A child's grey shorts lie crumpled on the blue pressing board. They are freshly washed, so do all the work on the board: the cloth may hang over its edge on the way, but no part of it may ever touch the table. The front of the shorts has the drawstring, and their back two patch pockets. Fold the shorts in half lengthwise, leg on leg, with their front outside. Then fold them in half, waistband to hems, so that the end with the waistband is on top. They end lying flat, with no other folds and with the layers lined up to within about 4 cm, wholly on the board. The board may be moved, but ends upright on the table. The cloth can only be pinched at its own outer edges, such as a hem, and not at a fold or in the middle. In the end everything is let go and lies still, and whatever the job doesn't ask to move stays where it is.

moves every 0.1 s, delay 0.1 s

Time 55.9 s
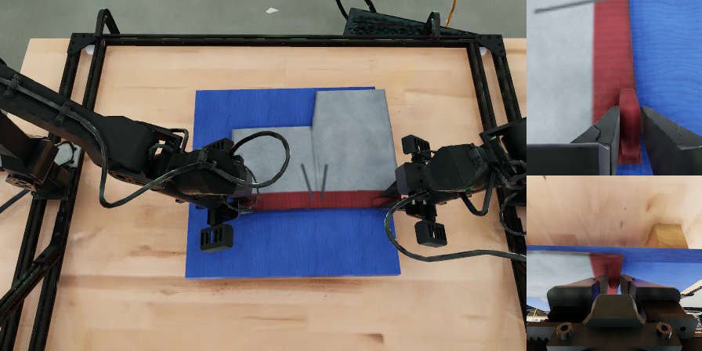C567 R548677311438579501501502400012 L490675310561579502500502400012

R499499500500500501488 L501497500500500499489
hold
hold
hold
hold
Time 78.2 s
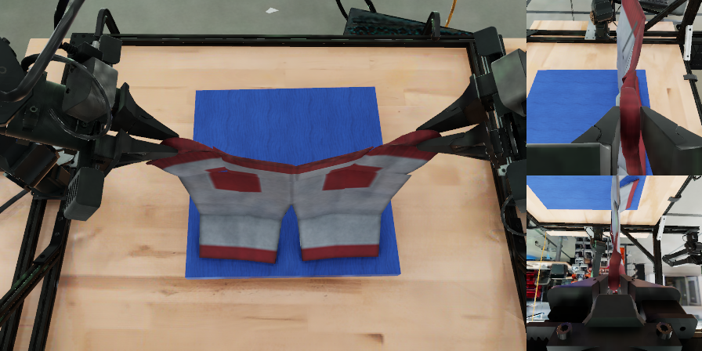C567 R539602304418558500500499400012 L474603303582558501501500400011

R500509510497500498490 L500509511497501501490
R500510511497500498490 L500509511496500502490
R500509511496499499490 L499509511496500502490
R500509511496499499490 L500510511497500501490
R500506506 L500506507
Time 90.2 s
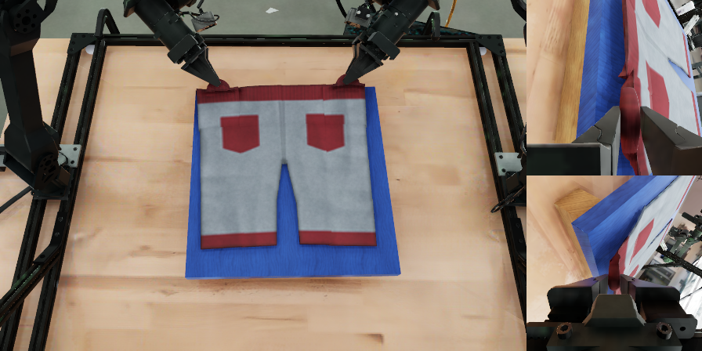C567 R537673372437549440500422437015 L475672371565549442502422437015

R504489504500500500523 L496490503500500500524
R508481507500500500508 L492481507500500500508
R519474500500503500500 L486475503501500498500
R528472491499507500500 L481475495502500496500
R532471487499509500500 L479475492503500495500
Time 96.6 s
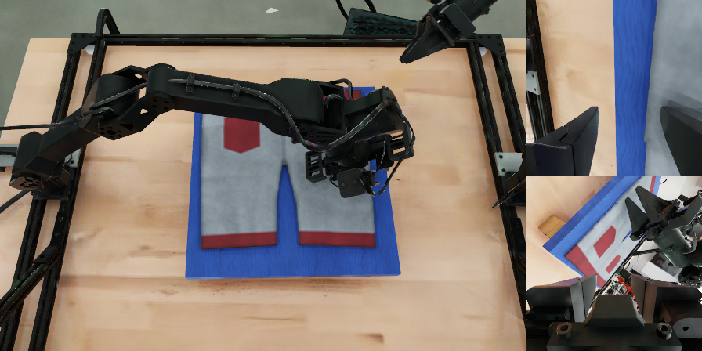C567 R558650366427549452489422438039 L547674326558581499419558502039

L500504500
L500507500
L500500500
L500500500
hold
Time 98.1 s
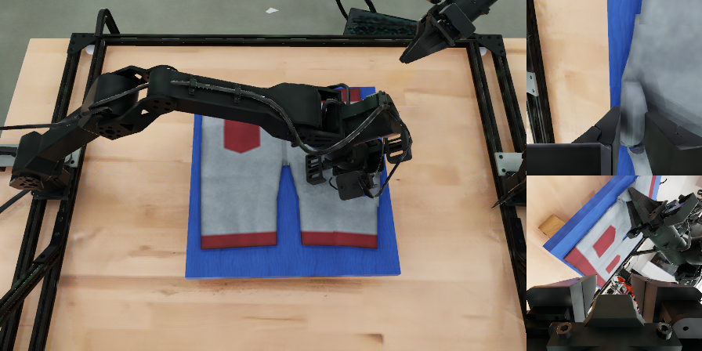C567 R558650366427549452489422438039 L547676326559581498420559502011

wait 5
L494484500500500498490
L487468500500500496490
L482460500500500494490
L481459501500500493490
L478464500500500494490
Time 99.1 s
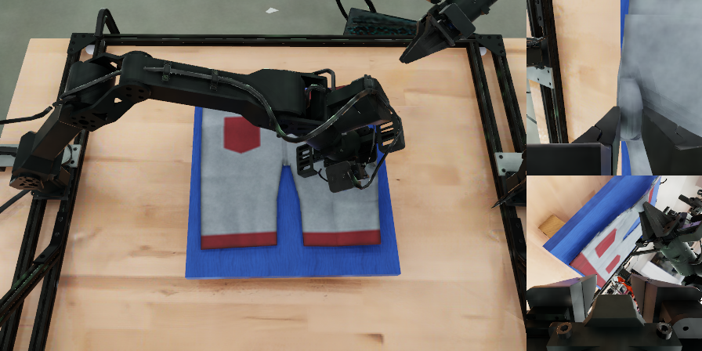C567 R558650366427549452489422438039 L541663326564577498423564502011

L475464500500500494490
L471466499500500494490
L468471500500500494490
L475481501500500496490
L483488500500500497490
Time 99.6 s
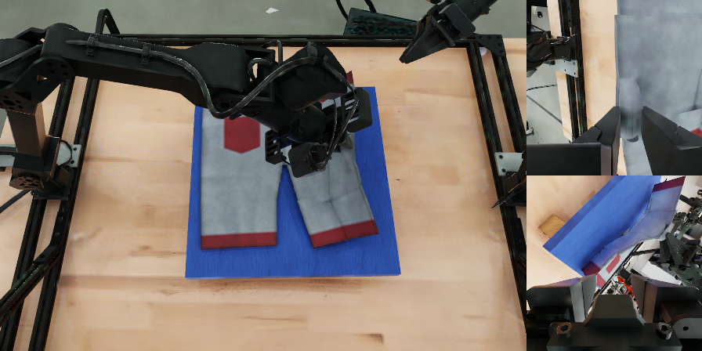C567 R558650366427549452489422438039 L528648327571571498429571502011

L486493500
L486493500500500497490
L486492500500500497490
L486493500
L486492500500500498490
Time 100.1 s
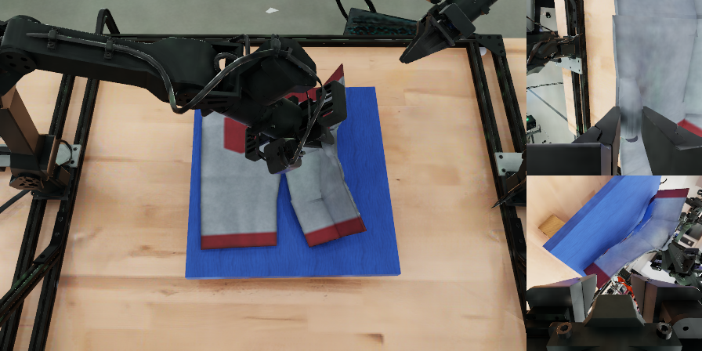C567 R558650366427549452489422438039 L521645327573569498431573502011

L491495500
L491496500500500498490
L488496500500499497490
L485496500
L485495500500500498490
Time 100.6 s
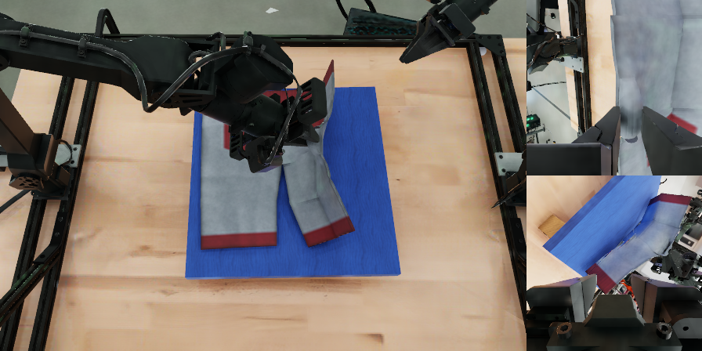C567 R558650366427549452489422438039 L516644326575566498434575502011

L486495501500500498490
L485496501500500498490
L485496500500500497490
L487496500
L488498500
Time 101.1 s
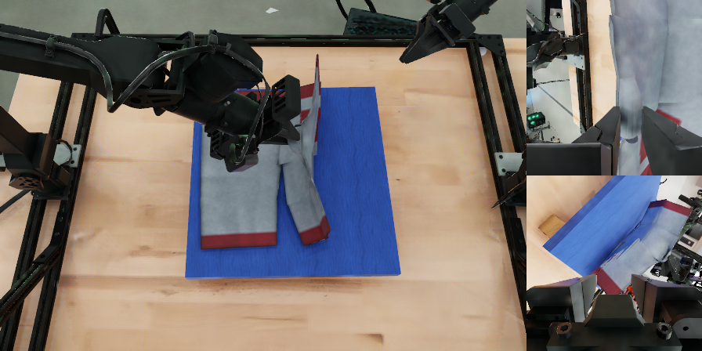C567 R558650366427549452489422438039 L508642327577564498436577502011

L487499500500500498490
L485500500500500497490
L485501500
L486501501500500497490
L485501500
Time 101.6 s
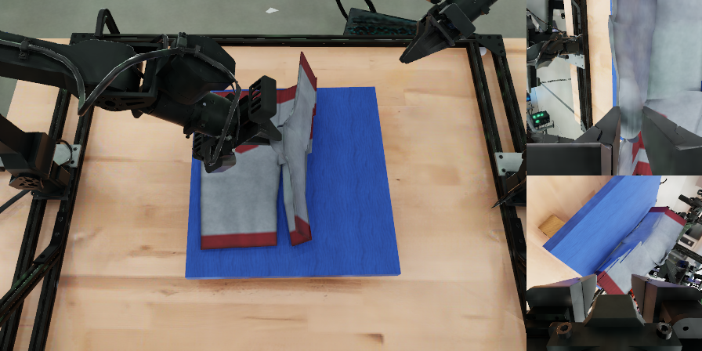C567 R558650366427549452489422438039 L501643327579562498438579502011

L485500500500500498490
L489499500
L489502500500499498490
L488503500500500497490
L486504500
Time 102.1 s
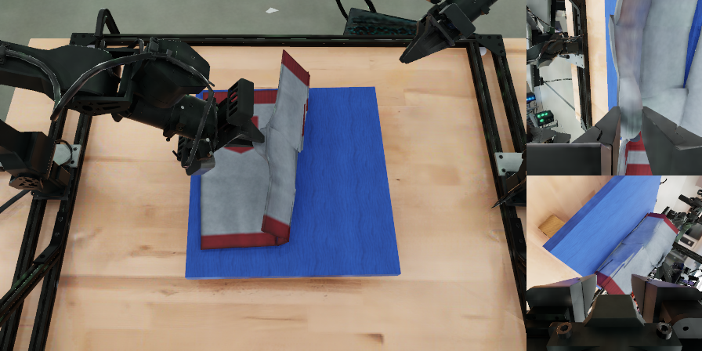C567 R558650366427549452489422438039 L495644326580559498441580502011

L486504500500500498490
L486503500500500497490
L486503500500500497490
L487503500
L490502500500499498490
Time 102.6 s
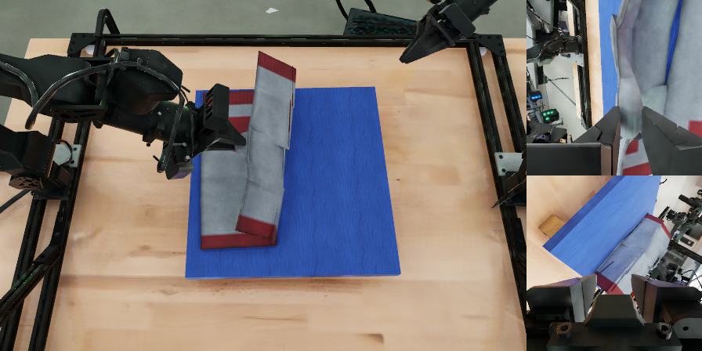C567 R558650366427549452489422438039 L488647327582557498443582502011

L491503500
L490506500500500497490
L488508500
L488508500500500498490
L488507500501500498490
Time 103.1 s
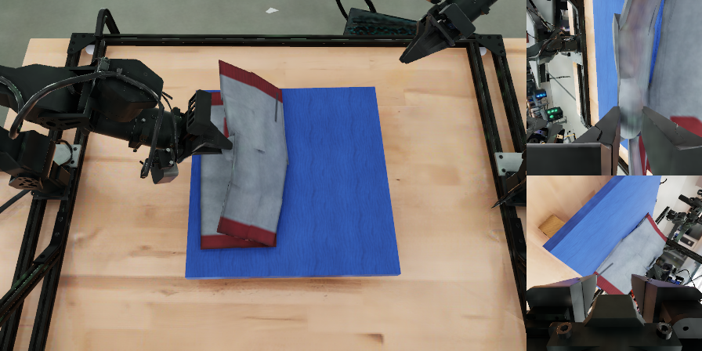C567 R558650366427549452489422438039 L483650327584554498446584502011

L488508500500500497490
L488508500
L492505500
L493506500500500498490
L493508499500500497490
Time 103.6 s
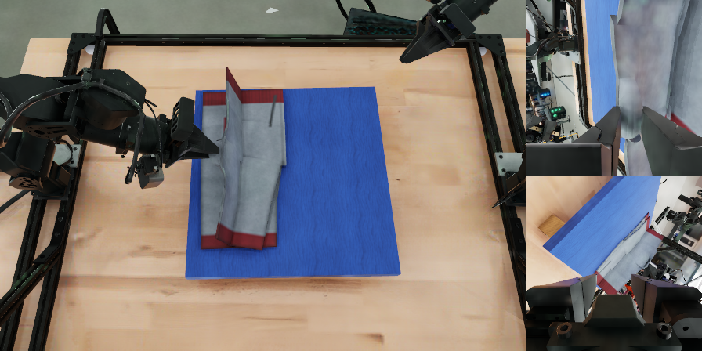C567 R558650366427549452489422438039 L478654327585552498448586502011

L493511499
L493511500500500498490
L493511500500500497490
L493511500
L493511500500500498490
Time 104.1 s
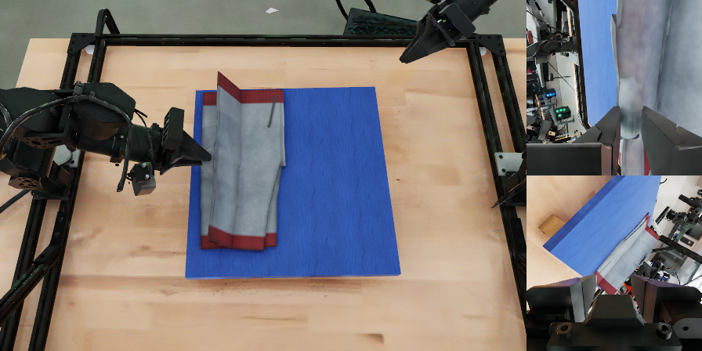C567 R558650366427549452489422438039 L474660326587549498451587502011

L495507500
L497507501
L498507500500500498490
L498508500
L498507501
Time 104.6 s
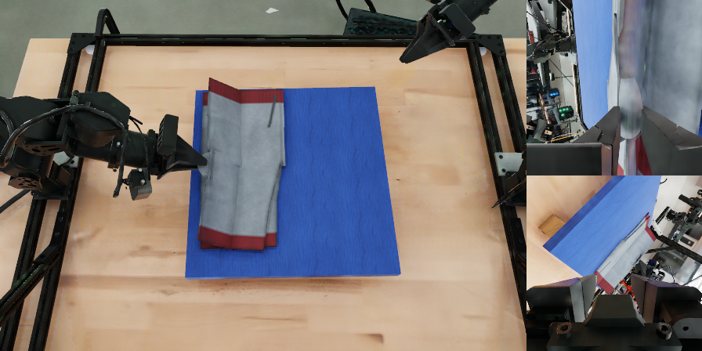C567 R558650366427549452489422438039 L472665326588547498453588502011

L499506500
L499507500
L499506500500499499490
L499505501
L499504501
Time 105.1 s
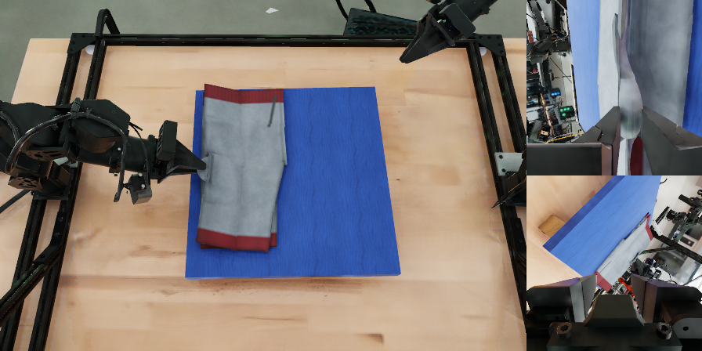C567 R558650366427549452489422438039 L471668327589546499454589502011

L499503501500500499490
L499504500
L499504500
L499504500
L499504500
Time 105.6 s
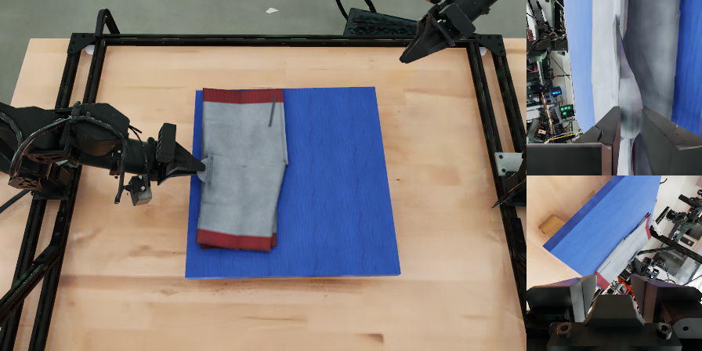C567 R558650366427549452489422438039 L470670326589546498454589502011

L500504500500500499490
L500503501
L499504501
L499504500
hold
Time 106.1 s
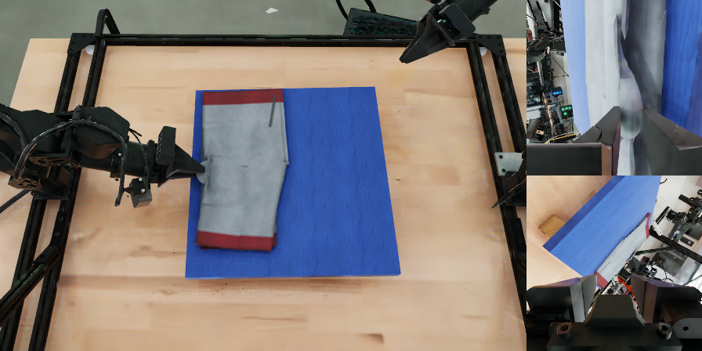C567 R558650366427549452489422438039 L470673327589545498455589502011

hold
hold
hold
hold
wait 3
L500499500500500499526
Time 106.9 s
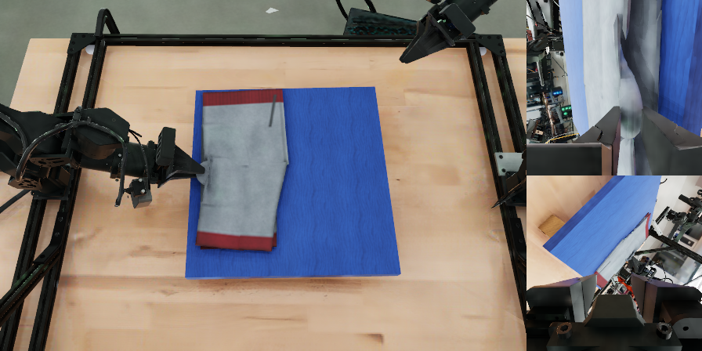C567 R558650366427549452489422438039 L470673327589545498455589502011

L500497500500500499526
L494490500500500500524
L489482500500500500508
L483475501
L481470504
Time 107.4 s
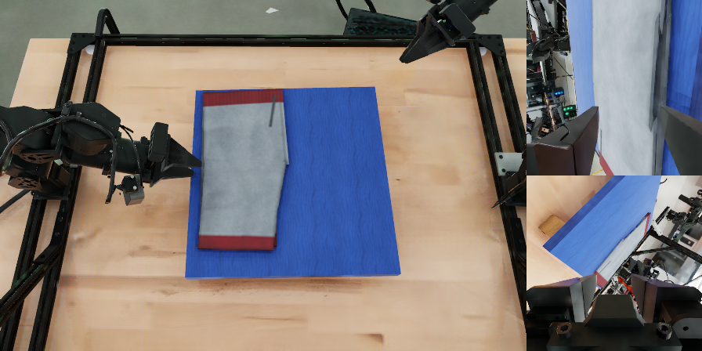C567 R558650366427549452489422438039 L466666327590544498456590503039

L479467504
L479467505
L479466505
L479467504
L487479502
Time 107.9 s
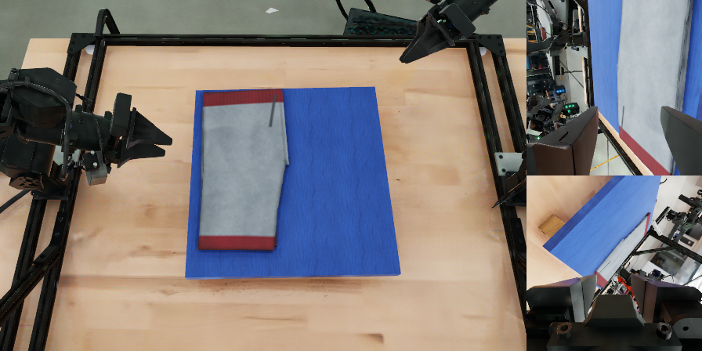C567 R558650366427549452489422438039 L457649330590544499456590502039

L496493501
hold
hold
hold
hold
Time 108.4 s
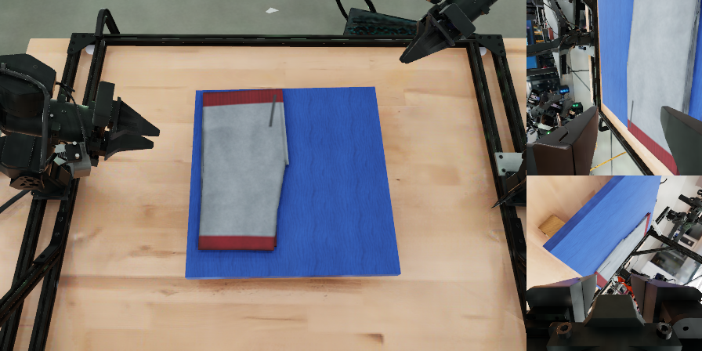C567 R558650366427549452489422438039 L455647330590543498457590502039

L501500500499499500500
L503500502496497502500
L507499506491494505500
L512497510487491507500
L515497512484488508500
L519499515481485510500
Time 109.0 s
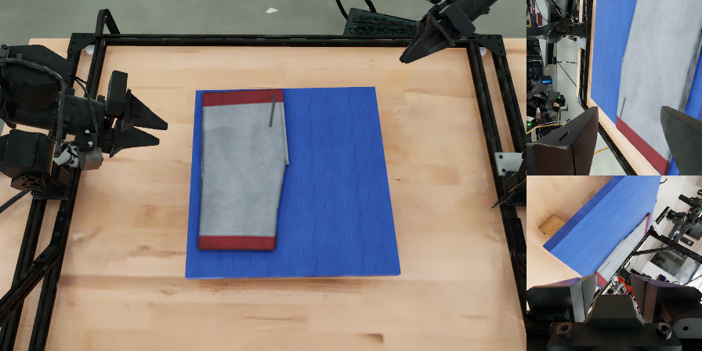C567 R558650366427549452489422438039 L459646333586551501450585483039

L523502519478482511500
L526505523476480512500
L528509527475478512500
L529512531474476511500
L529517533474474511500
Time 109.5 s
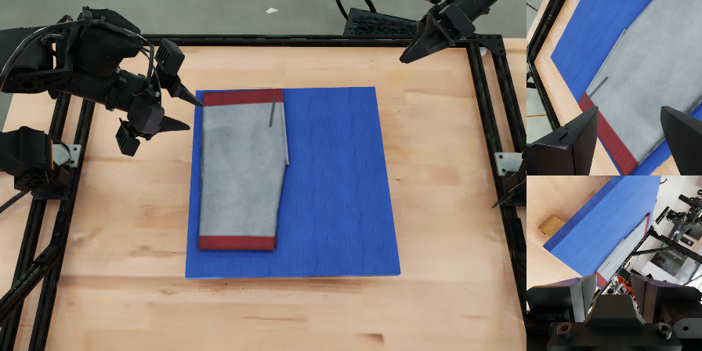C567 R558650366427549452489422438039 L472651345571571505449555434039

L528521535475474511500
L526524536476474510500
L522526536477475509500
L518527534480476508500
L515526530483479507500
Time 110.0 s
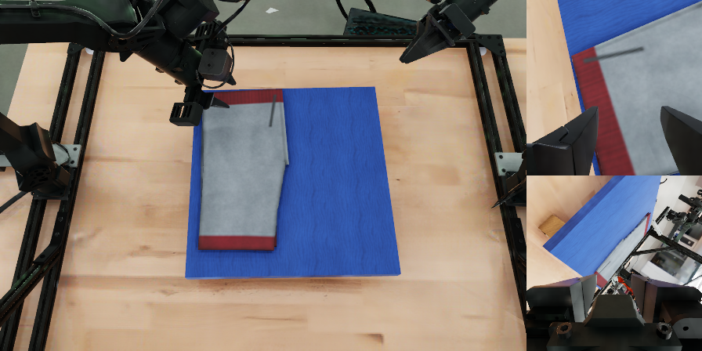C567 R558650366427549452489422438039 L483664362554584503481515403039

L511523524486483506500
L507518519489487504500
L504511511494492503500
L502504504498497501500
hold
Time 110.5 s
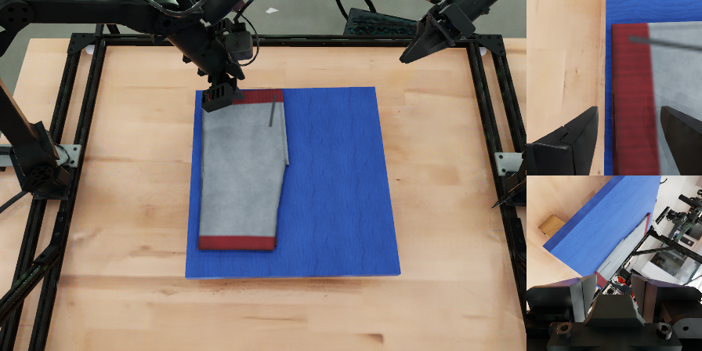C567 R558650366427549452489422438039 L486672369547588499500499400039

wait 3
L500502501
L500504502
L500504502
L500504501
L500504501
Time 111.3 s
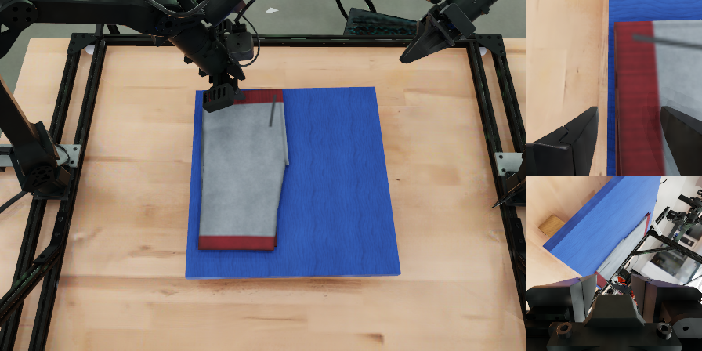C567 R558650366427549452489422438039 L486673370548588500501499400039

L500504502
L500504501
L500505500
L500504500
L501503499
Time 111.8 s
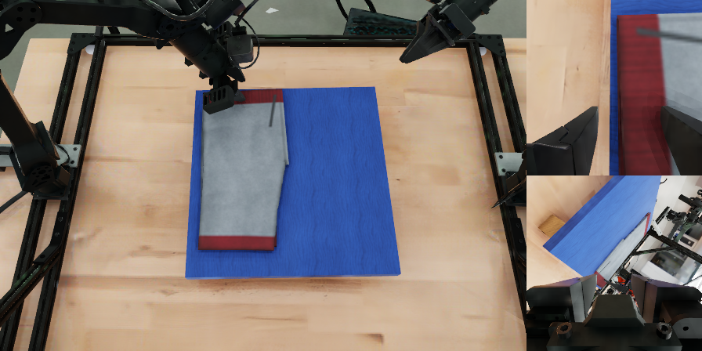C567 R558650366427549452489422438039 L486676370548588500501499400039

L500504500
L500504500
L500505499
L500505500
L500500500
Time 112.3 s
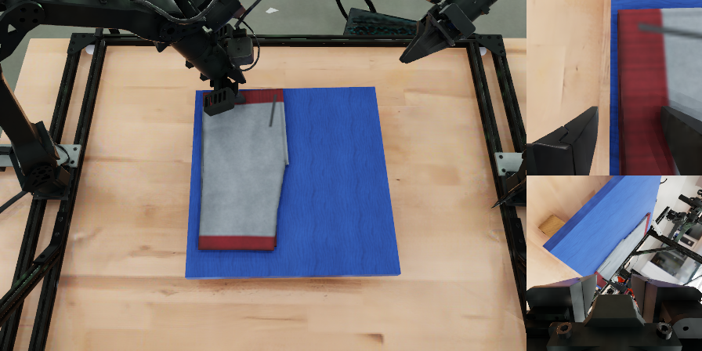C567 R558650366427549452489422438039 L487677370549587500500500400039

L500500500
hold
hold
L500499500
L499497499
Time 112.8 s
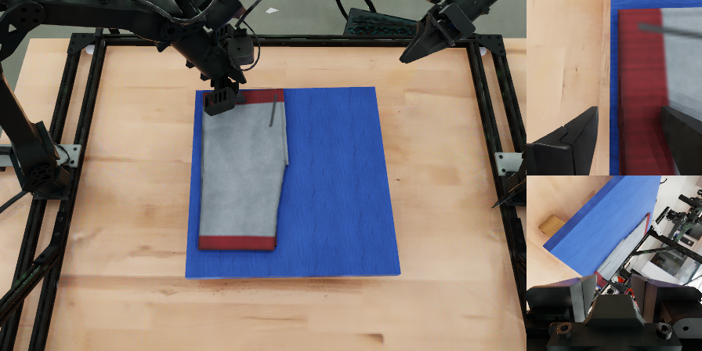C567 R558650366427549452489422438039 L487677370548588499500499400039

L500497500500500500460
L501498500501500499460
L501499500501500499474
L500500500500500500489
L500499500500500500489
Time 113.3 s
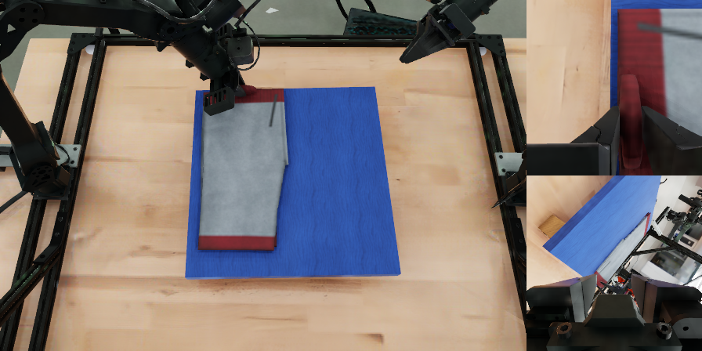C567 R558650366427549452489422438039 L486676370548588500500499400012

L501498501500500499489
hold
hold
hold
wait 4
L499483497505500501490
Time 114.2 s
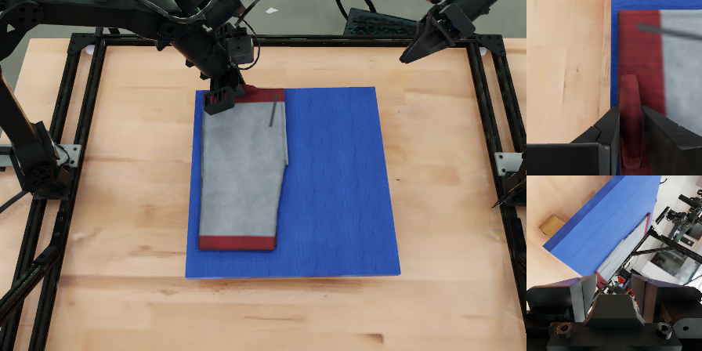C567 R558650366427549452489422438039 L487676370548587500500499400012

L499465493509500501490
L500456489512500500490
L500458487512499500490
L500463482511499500490
L500465478511500500490
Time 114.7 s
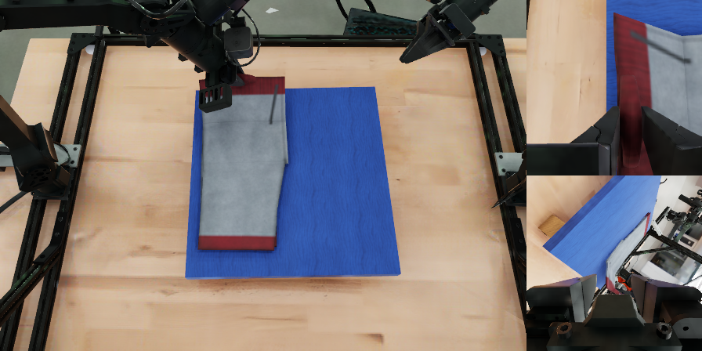C567 R558650366427549452489422438039 L487658365547587515500518402012

L500468472511500500490
L501469467511500500490
L501481479507499500490
L501493494
hold
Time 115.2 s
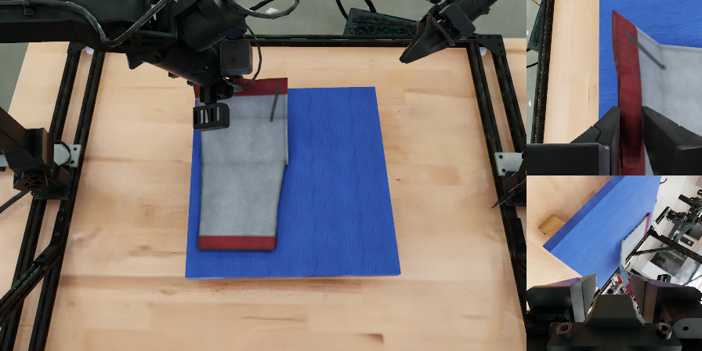C567 R558650366427549452489422438039 L487647354547584528500531405012

hold
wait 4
L500498494501500500490
L500495489502500500490
L501493486503500500490
L500492487504500500490
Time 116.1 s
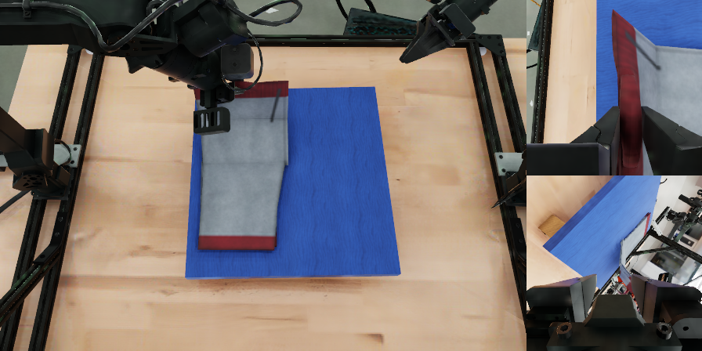C567 R558650366427549452489422438039 L487645351547583529499534406012

L500492487504500500490
L500493487504500500490
L500493487503500500490
L500495487503500500490
L501496486503500500490
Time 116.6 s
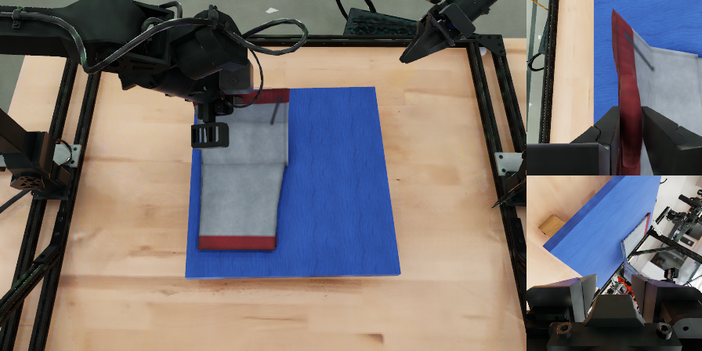C567 R558650366427549452489422438039 L487642344547581534498540408012

L501496485504500500490
L501497485504500500490
L500496486504500500490
L500497487504500501490
L501497489503500500490
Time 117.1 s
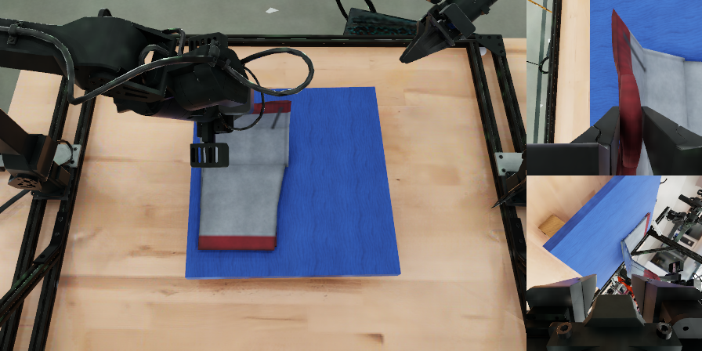C567 R558650366427549452489422438039 L488640337547579540498546411012

L501498488503499500490
L500500487503499500490
L500500485504500500490
L501501486504500500490
L501501485504500501490
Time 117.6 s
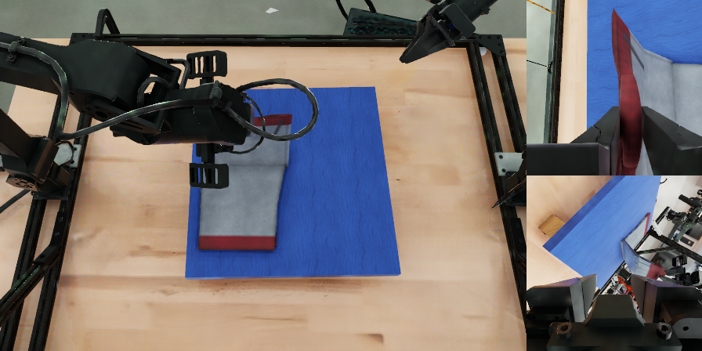C567 R558650366427549452489422438039 L488640331547576545498552414012

L501501486504500501490
L500500488
L500501488503500500490
L500503487503500500490
L501504485504500500490
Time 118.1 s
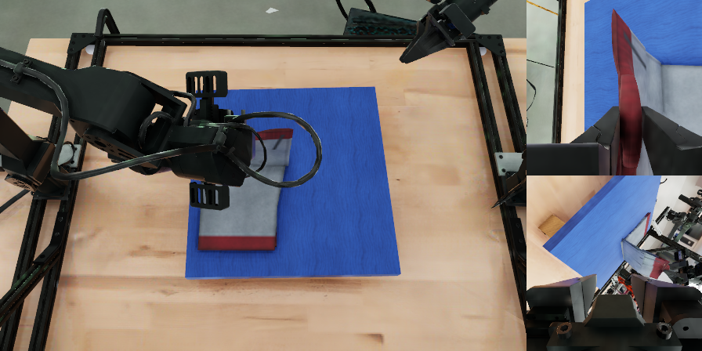C567 R558650366427549452489422438039 L488640324548573549497556418012

L501503486504500500490
L500503486504499500490
L500503486503500500490
L501503486503500500490
L501504487503500500490
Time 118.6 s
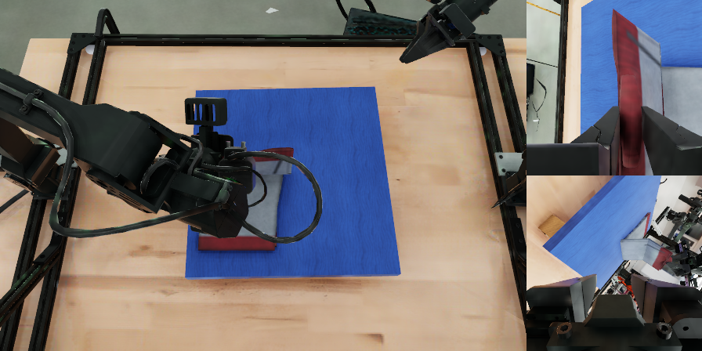C567 R558650366427549452489422438039 L488642317547570553497562421012

L500505486504500500490
L501505486504500500490
L501505487504500500490
L501505487504500500490
L500505486504500500490
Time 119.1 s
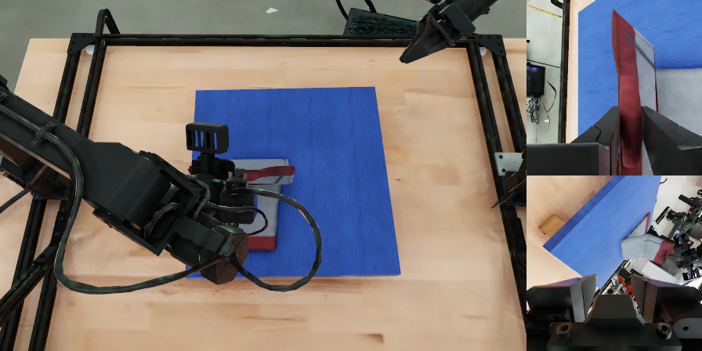C567 R558650366427549452489422438039 L488644311547566558497567426012

L500504489503500500490
L500505491503500500490
L500508491504500500490
L500510489504500500490
L501509488504499500490
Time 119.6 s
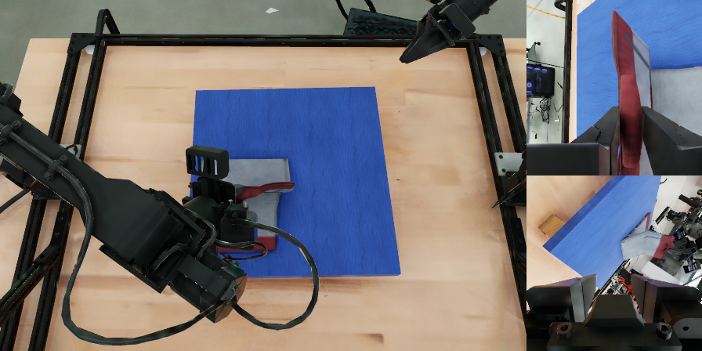C567 R558650366427549452489422438039 L488648305547563562497571430012

L501509488504499500490
L501509489504500500490
L501509490503500500490
L500511491503500500490
L500512492504500500490
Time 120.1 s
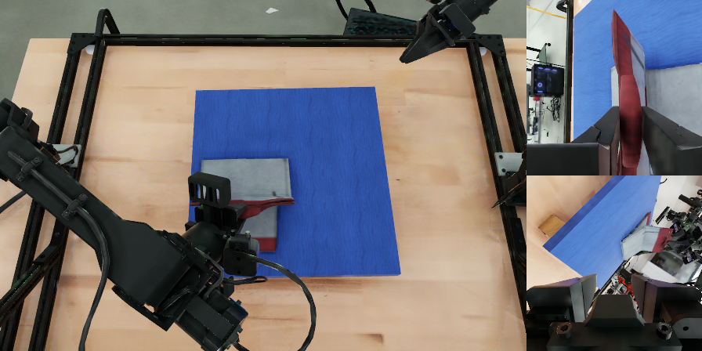C567 R558650366427549452489422438039 L488652300547559566497576435012

L500513493504500500490
L501513493504500500490
L501513493503500500490
L500511494503500500490
L500509495
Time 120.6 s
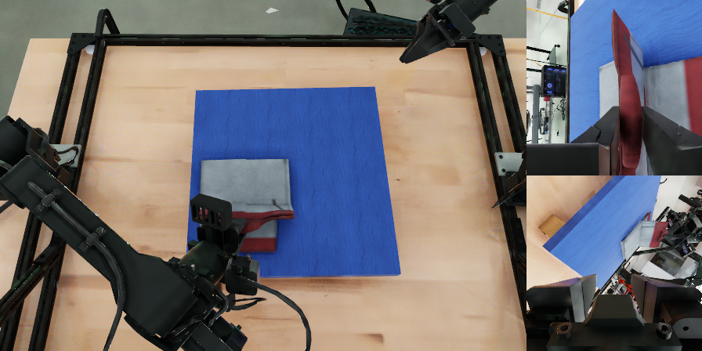C567 R558650366427549452489422438039 L488659297547554569497580440012

L501510497502500500490
L501509498
L500510498502500500490
L499509498
L500508499502500500490
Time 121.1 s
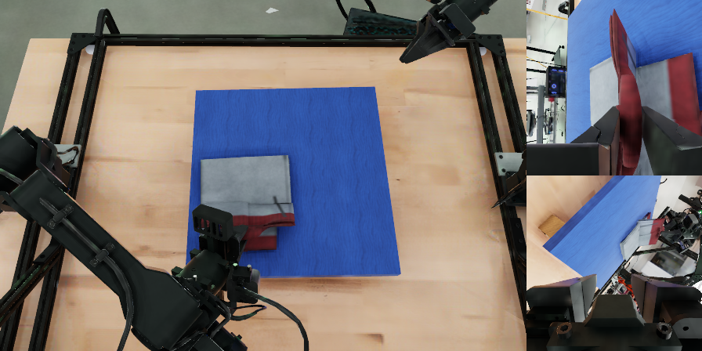C567 R558650366427549452489422438039 L488663296547552571497581442012

L499507499
L500507499
L500507499
L499506499501500500490
L500505499
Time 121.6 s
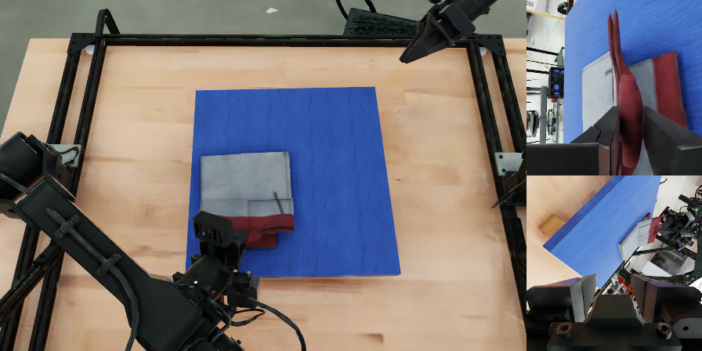C567 R558650366427549452489422438039 L488666295548551572497582443012

L500505499501500500490
L500505499
L500506500502499501490
L500506500
L500505499
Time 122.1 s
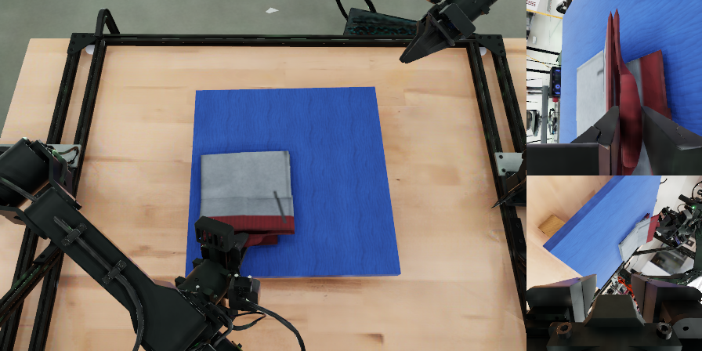C567 R558650366427549452489422438039 L488668295547550573497583445012

L500505499
L500505499
L500504499501500500490
L499502499
L500500500
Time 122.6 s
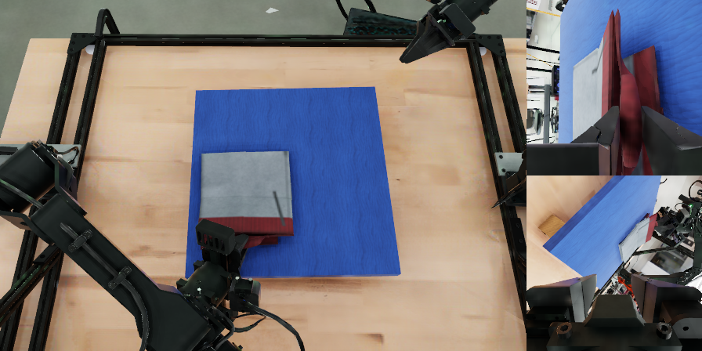C567 R558650366427549452489422438039 L488670295547549573497584445012

hold
hold
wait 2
L500499500500501500525
L500498500500500500525
L497489496500500500523
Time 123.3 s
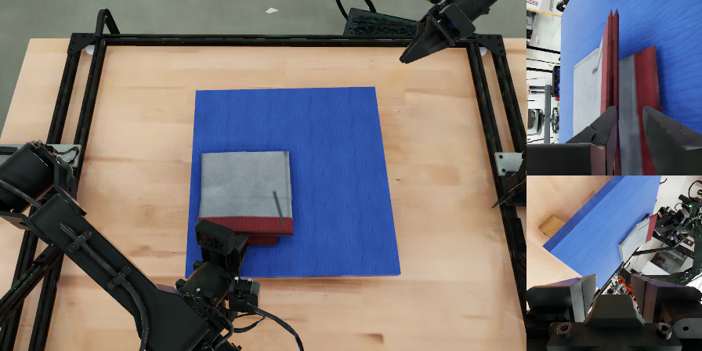C567 R558650366427549452489422438039 L488670294547549573497584446032

L494481490500500499507
L484474493498503497500
L476469497497507494500
L472468500496509493500
L472467500496509494500
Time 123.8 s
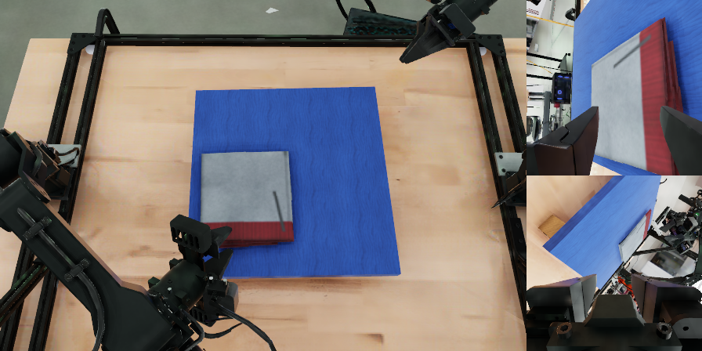C567 R558650366427549452489422438039 L480656292555548568498582443039

L472468500496508494500
L471467500496508493500
L482481501498505496500
L494494500
hold
